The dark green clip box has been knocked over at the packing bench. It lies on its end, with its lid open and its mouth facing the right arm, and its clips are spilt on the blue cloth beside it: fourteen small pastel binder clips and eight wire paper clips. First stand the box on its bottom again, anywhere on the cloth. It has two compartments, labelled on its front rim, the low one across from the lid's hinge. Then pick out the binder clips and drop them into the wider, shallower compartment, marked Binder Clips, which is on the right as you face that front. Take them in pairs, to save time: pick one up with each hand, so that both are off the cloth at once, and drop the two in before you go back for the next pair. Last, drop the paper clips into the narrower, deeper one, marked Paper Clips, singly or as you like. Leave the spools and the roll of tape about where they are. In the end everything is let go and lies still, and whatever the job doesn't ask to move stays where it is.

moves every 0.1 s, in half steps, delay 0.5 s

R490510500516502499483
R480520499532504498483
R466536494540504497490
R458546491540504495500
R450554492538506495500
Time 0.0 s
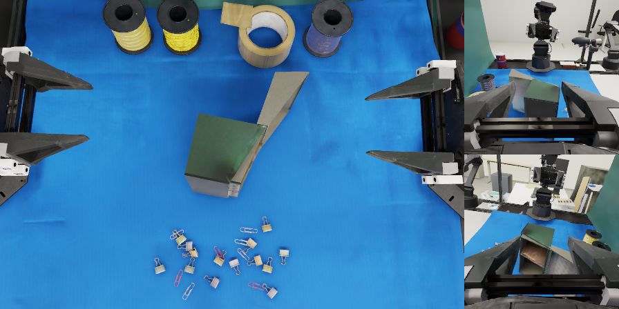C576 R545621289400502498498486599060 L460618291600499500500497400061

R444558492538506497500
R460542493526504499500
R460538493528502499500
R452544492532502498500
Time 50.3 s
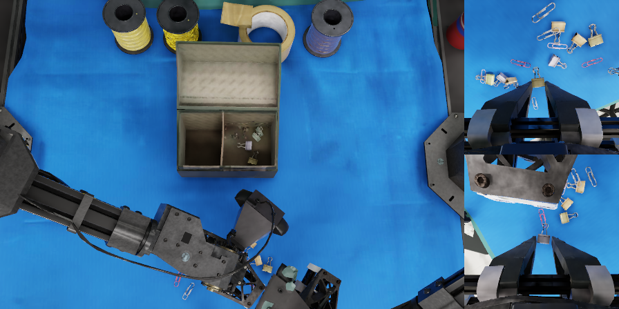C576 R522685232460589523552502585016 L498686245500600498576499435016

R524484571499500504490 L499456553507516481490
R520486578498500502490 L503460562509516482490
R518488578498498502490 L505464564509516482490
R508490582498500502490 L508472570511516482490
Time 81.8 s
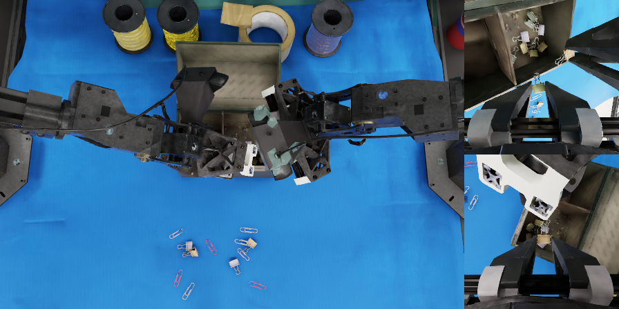C576 R515665294448585501463477590015 L506670286554584501582447479016

R503500516502498502490 L508488513513516494490
R503500516 L510492512511514494490
R503504516502498500490 L509494515511514496490
R502502512 L508492513508508497490
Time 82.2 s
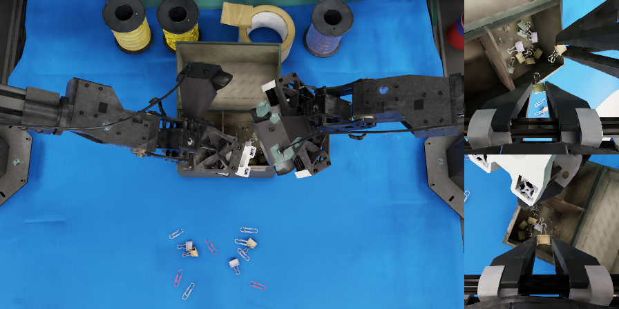C576 R515666297447585502462474589015 L507671288559581502576445464016

R501502508 L507494507
R501502504 L507494503
R501502504 L507492503
R501502504 L507492503
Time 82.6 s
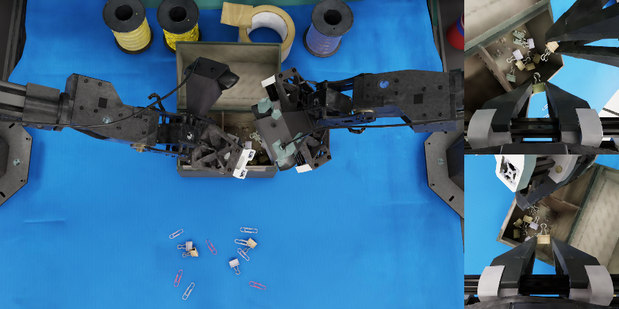C576 R515666299446584503460472587015 L508670290561579502570448451016

R501502504 L507492503
R501502504 L507492503
L506494501
L506494501
L504494501
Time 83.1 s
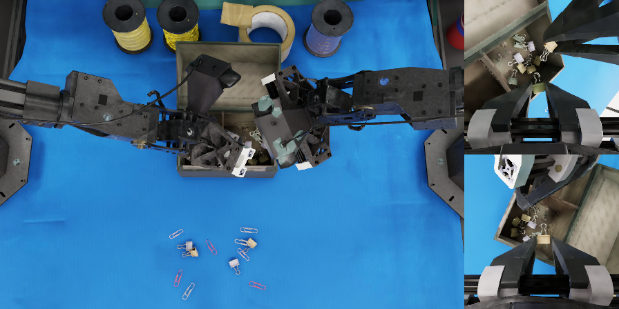C576 R515666300446584503460471587015 L508670290561579502569448449016

L504496499
L504496499
L504496499
L502496500
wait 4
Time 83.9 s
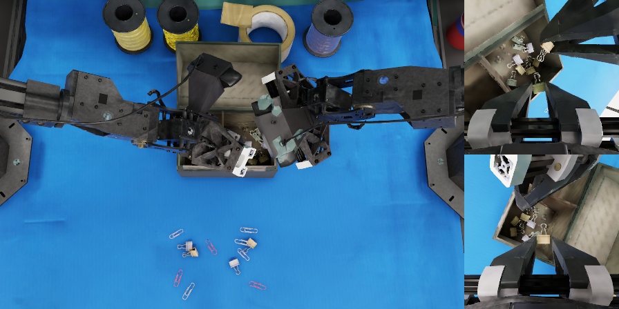C576 R515666300446584503460471587015 L508670291561579502568448449016

R500498498500500500514 L500498498500500500514
R500496498500500500510 L497496496498500500513
R500488486498498498506 L492490487495496507510
R498478476493496497500 L488480478494494511500
R493476448491492497500 L476478453491488518500
R489478423491490497500 L466480431489488520500
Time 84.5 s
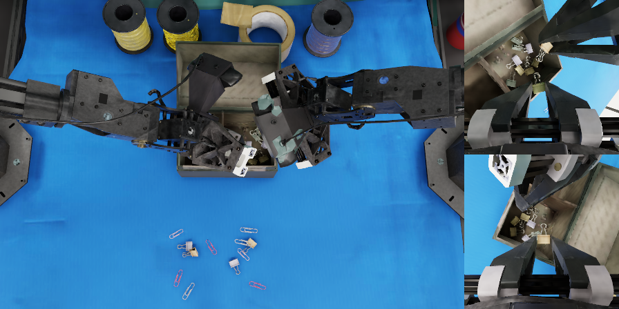C576 R515666300446584503460472587016 L508669291562579502568448448017

R487478425494490501500 L471486436493492517500
R489490423494492499500 L469494436493492516500
R489500423492494499500 L464502435493488517500
R487506413492492499500 L460504424493488517500
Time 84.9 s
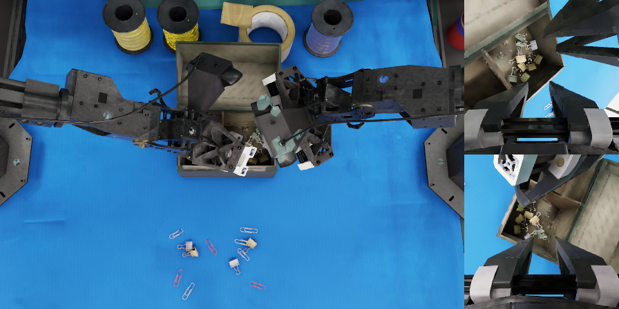C576 R516666299449586501459475588024 L507669290557582502573451453027

R489502435494494501500 L472500444496494511500
R487506437494494501500 L472508446496494513500
R488514431494494499500 L470518442496490515500
R487520415492492499500 L461526430495488519500
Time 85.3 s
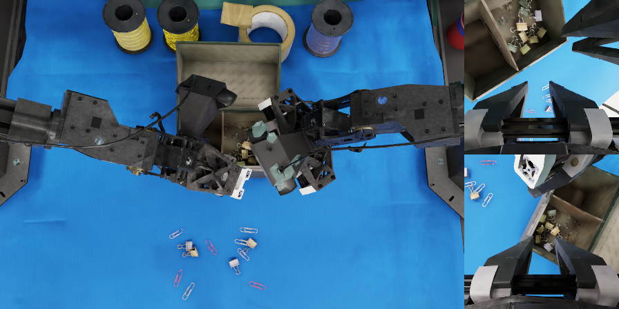C576 R515665287451587495455480587024 L501668279547588502581457461027

R489510435494494501500 L470522444496494515500
R487516439494494499500 L471530450497492517500
R487528439492494499500 L467540449496488521500
R488528433490494500500 L466542445496486521500
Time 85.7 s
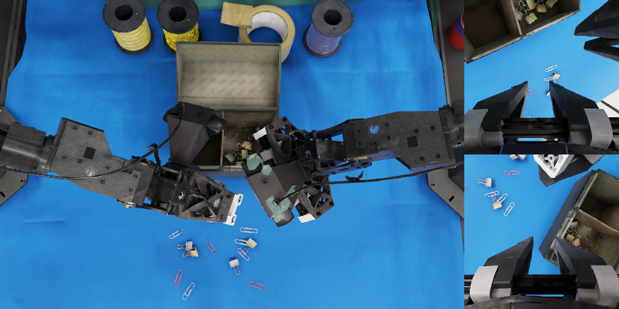C576 R515668276454588490451484586024 L496669269540592501587463468027

R491530439490492500500 L468544447496486523500
R491528449489490498500 L473544460496484525500
R492520463492492499500 L479536473498486521500
R491516471490494500500 L484532480498486523500
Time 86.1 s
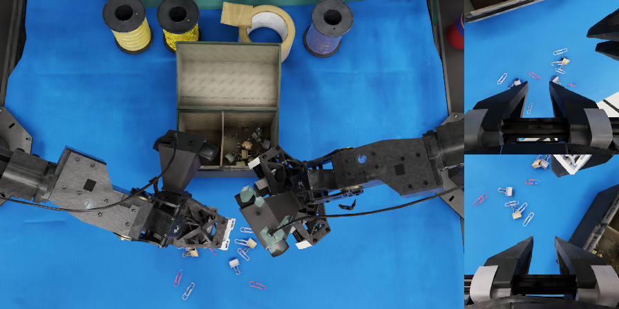C576 R514673266456589485448488585024 L491673260532595501592470474027

R491514473490492500500 L485530482498484525500
R492510479490494500500 L486526488498486521500
R491506485492494501500 L488520490497482519500
R490506490492496501500 L490520492499478516500
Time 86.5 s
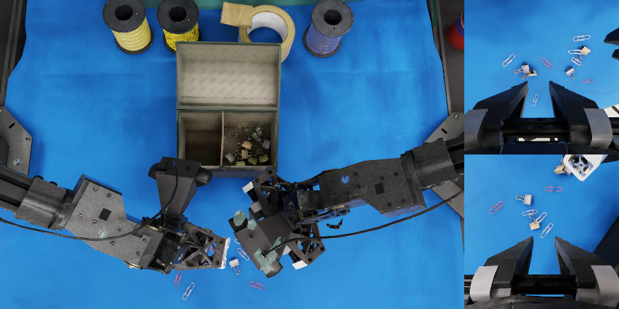C576 R513680257460589479444495583024 L487680252520598500597481483027

R491502493494498501500 L491516495500482514500
R489502496496496503500 L491516497500482510500
R491502495498496502500 L494516499499476508500
R491500497498496502500 L494516499499480508500
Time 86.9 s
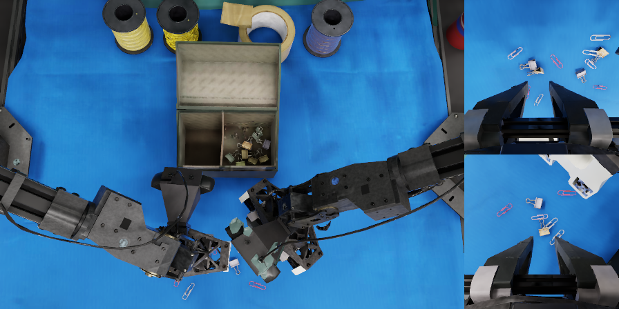C576 R514684254463589472440500580024 L485684250508600500599492491027

R491500497 L494514501499480506500
R491500497499496504500 L494512501501480504500
R491498497 L494508503501484504500
R491494497 L494508503501492504500
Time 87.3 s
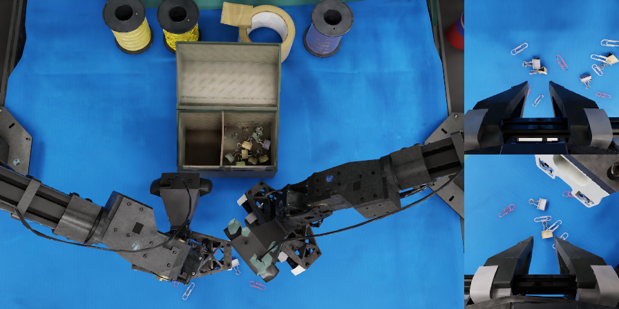C576 R514687253465588469438502578024 L485686248502600500600498502027

R492492499 L494506503
R494492499 L494504503
R494492499 L494504501
R494492499 L494504503
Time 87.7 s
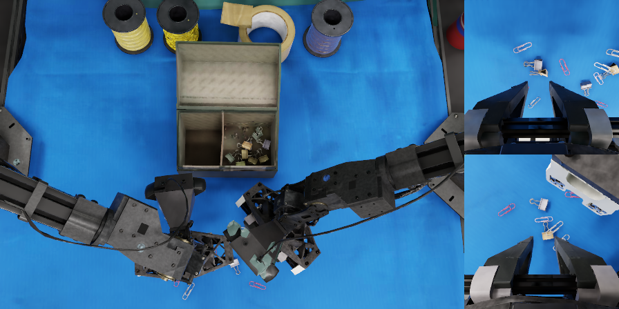C576 R513688252465588468436502577024 L485688248501600500599499513027

R494494499 L494504503
R496494499 L496502503
R496494499
R500496498
